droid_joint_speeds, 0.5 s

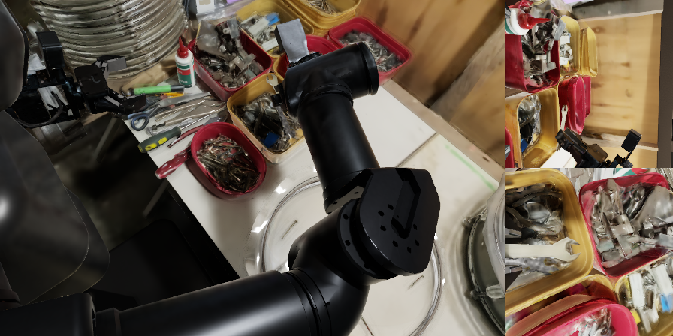R joints -70 -19 82 -80 -50 53 24, 514 55 140, 14 51 -85, 96 -26 0, 28. L joints 71 11 7 -152 10 4 -1, 261 231 222, 96 -12 -24, -12 -99 1, 107. Camera 167 -280 761, 26 34 -90, 80 -60 0

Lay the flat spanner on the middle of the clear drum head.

[0.03, -0.48, 0.05, -0.27, -0.22, -0.07, -0.22, 1.00, 0.00, 0.00, 0.00, 0.00, 0.00, 0.00, 0.00, 0.01]
